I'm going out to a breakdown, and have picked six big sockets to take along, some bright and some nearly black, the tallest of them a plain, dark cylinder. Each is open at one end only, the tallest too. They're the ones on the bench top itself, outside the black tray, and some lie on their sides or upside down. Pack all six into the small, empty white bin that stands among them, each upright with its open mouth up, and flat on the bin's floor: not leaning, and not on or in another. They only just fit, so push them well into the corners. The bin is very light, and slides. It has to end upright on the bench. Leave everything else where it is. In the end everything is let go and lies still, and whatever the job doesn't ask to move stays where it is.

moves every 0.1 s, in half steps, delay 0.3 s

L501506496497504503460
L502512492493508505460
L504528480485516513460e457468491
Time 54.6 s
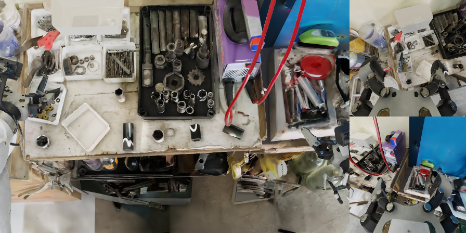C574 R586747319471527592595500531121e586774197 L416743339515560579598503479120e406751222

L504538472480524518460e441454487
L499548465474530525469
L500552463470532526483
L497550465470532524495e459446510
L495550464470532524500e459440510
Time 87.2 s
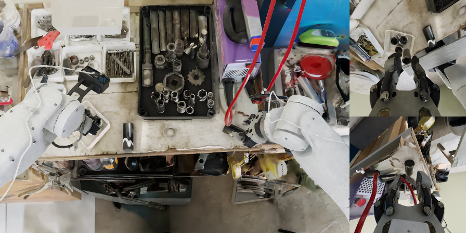C574 R542785317469594517457502410039e611740245 L445771318505599514587502451023e398683245

R489526504 L502540500
R494516499e505486505 L505530503
R496508499500500500476e509478506 L509520508
R502502502502500498476 L509516508
R500500502502500500485 L505512505e503514505
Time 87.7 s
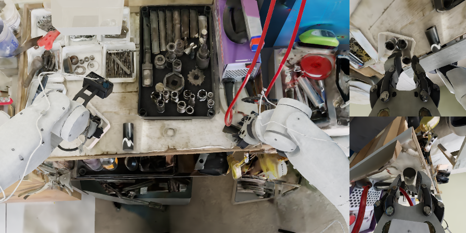C574 R540794318469594516457502410039e610740246 L446781318505599514587502451023e399687247

R500500500500500500491 L504508501e498512502
R498500500500500500490 L502506500
R498500500500500500490e503488505
R498492500e507484506 L498504500500500500514
R500486500 L500504498500500500508
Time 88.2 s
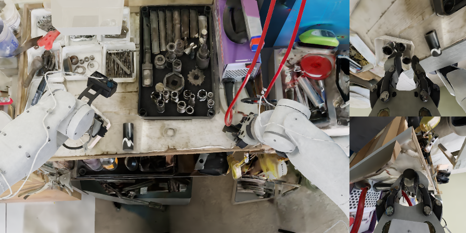C574 R540795319469594517457502410026e612737247 L448784320505599514587502451023e401689249

R487468493507496504490 L500504498
R473454484512492509490
R450446467523484517490 L500496498
R432444453532478521490 L500488500
R420448446536474524490 L500472498501500496500
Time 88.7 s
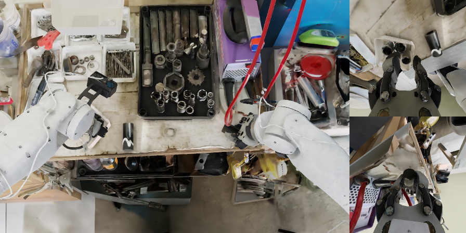C574 R538791317468593519459504409026e613735247 L448784320505599514587502451031e401689249

R410446452535474526490 L504458499501498494500
R403446465534474524490 L511448496501496484500
R396444478532472521490 L520444494504494474500
R389446492532472521490 L523444491506488464514
R387448502532472523490 L530444486505486456514
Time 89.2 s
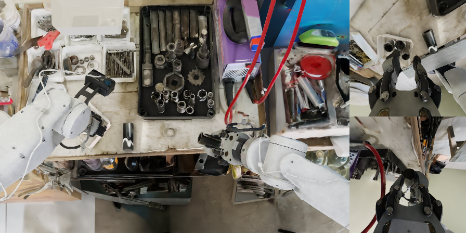C574 R519777308445576536474526407026e618736240 L448779319509599514588499452031e398688246

R389454519530474523490 L528446486506486454509
R395458533530478523490 L528448484506488454500
R402460538528480520490 L530448482506488454500
R408464536525482518490e432522530 L530448482506486454500e467530446
R435474527517488514490e447518519 L529450482505486456500e470532449
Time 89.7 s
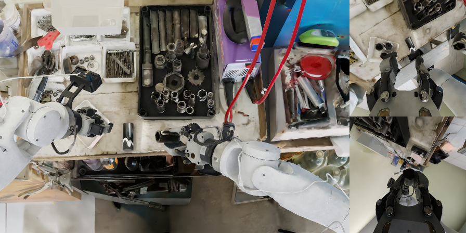C574 R491762310424551540489550414026e609742245 L456764316541589521587469461043e388689235

R458482515510492510490 L529452482503488456500
R482492508505496503490 L528464486504490464500
R494496501 L524476491502492472500
L518488494499496484500
L511498498500498492500
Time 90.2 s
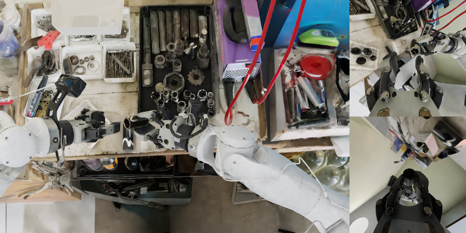C574 R474755317414534538491563423026e597746251 L465750313570564532572438468043e381695223

L506500499
hold
hold
hold
hold
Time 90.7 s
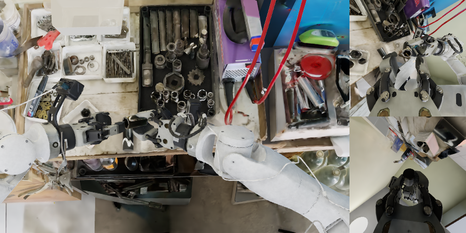C574 R473755317414534537492563423026e597745251 L468747312575556534565431470043e380696221

hold
L504502501
L507506504
L515512505
L521518509
L523520509
L521520509
L513514507
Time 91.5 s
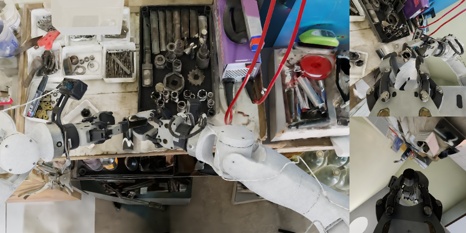C574 R473755317414534537492563423026e597745251 L470748313576555534565430469043e381697222

L507510506
L501506504500500502472
L500504502500500502472
L500502500500500502482
L500502500500500500487
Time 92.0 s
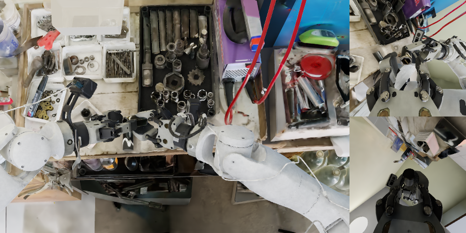C574 R473755317414534537492563423026e597745251 L474751315576555534565430470039e382698226

R500500500500500500517 L500502500500500500487
R500498500500500500517 L500502500502500500487
R500500500500500500513
hold
R506498499 L494496499
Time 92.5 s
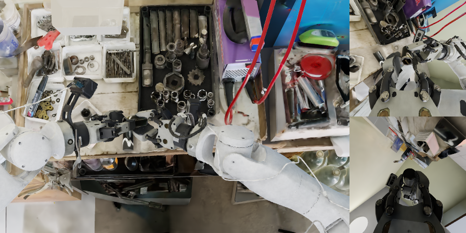C574 R473755317414534537492563423034e597745251 L474752315575556534565431470029e382698226

R513496497 L491492496
R524492491 L476492497498502508490
R534492485500496498500 L465490499497506514490
R529500488502488490500 L450498512496508526490
R522506494506480483500 L441508518494512536490
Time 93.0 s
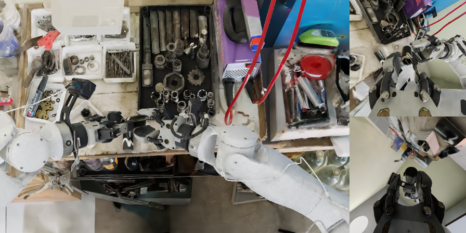C574 R475753316413533537492563423041e599744251 L472752313575558533566432470029e382697226

R505512505509472477500 L440514524494514540490
R497524514512466472500 L439518528493516543490
R491526514513464470500 L439520528492516545490
R491526514511462470500 L439518528493516543490e534490550
R489526514513462470500 L437520525491516543490e538492551
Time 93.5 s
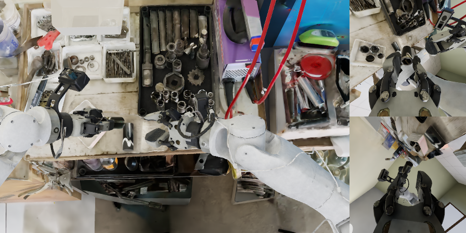C574 R479756313413544523515567427041e601738254 L459756315559578521579450465029e385693230

R488528516515464468500e448414552 L441522526491516543490
R490530510515462468500e443406547 L441522526490518545490
R494528511517462469500 L439520526490516545490
R492530510517462469500 L448520522494514538490
R489530506519462469500 L457522517496512530490
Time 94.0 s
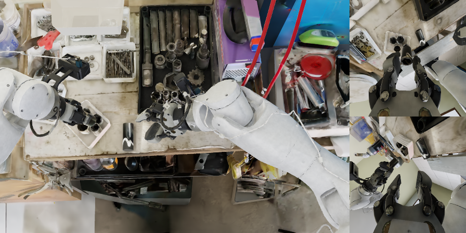C574 R476763314424565499555564447041e589723266 L442763320524597506587481455029e394690242

R487532505519466467500 L473516511496506520490
R487534503519468467500e405446504 L487512505498502510490e522480513
R484538501520474463500e407456496 L493506503e515476505
R485542503525480458500 L491498502
R482542498522486466500 L497496503
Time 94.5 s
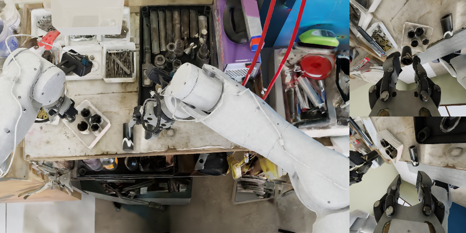C574 R473772314446583487584551481041e569707271 L431768324498600499584501446029e403688251

R483540494518490471500
R492528498510496482500 Le510482502
R494518499506498491500 Le512478503
R501510504 L493496503
R500506500
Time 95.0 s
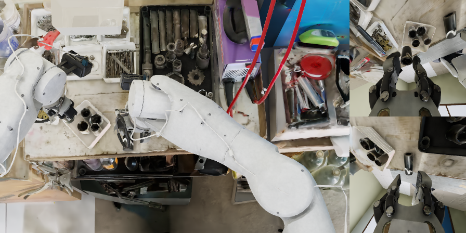C574 R470782313474597497597526501041e550702269 L431769324497600499584502446029e405685251

R502504502
R503504503
hold
hold
hold
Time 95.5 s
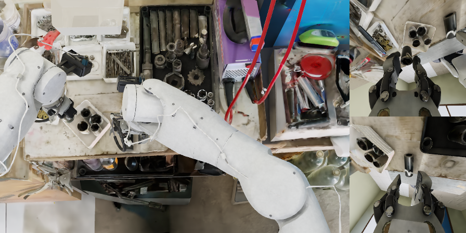C574 R469783313477597499597523502041e547702268 L430768324497600499584502446029e406683251

hold
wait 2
R498506500 L502502500500508500490
R496514499 L502502500500514500490
R492530500 L502510500500520502490
R488542499 L502518500500524502490
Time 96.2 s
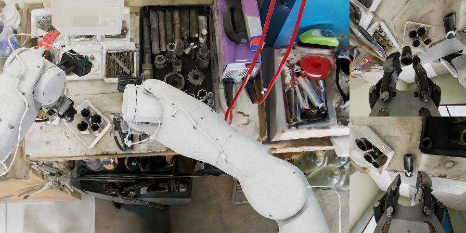C574 R469784313477597499597523502041e547703268 L430768325497600499584502445029e406682252

R488544497 L500532498498516500490
R488538497 L498540498e510506508
R492524498 L497546497e510508508
R497514497 L497546497
R498504500500500500474 L497544497
